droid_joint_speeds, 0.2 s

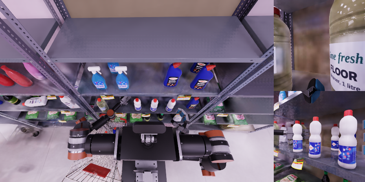R joints 83 -83 3 96 -98 -114 -1, 241 -258 156, 54 84 5, -73 43 53, 121, tips -102 -40 148, -150 -182 138, -123 -202 135, -93 -218 133. L joints -112 -72 -37 89 -116 9 -1, 566 241 89, 72 70 -2, 61 -62 50, 82, tips -102 52 142, -121 149 144, -94 167 142, -63 178 139. Camera -104 43 1227, 50 3 -86, 1 -100 -2

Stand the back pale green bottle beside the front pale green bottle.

[0.00, 0.00, 0.00, 0.00, 0.00, 0.00, 0.00, 0.15, 0.000, 0.000, 0.000, 0.000, 0.000, 0.000, 0.000, 0.000, 0.000, 0.000, 0.000, 0.000, -0.60, 0.07, 0.62, -0.23, -0.60, 0.38, 0.03, 0.53, 0.002, 0.013, -0.006, 0.032, -0.050, -0.005, 0.027, -0.045, -0.004, 0.028, -0.052, -0.009]
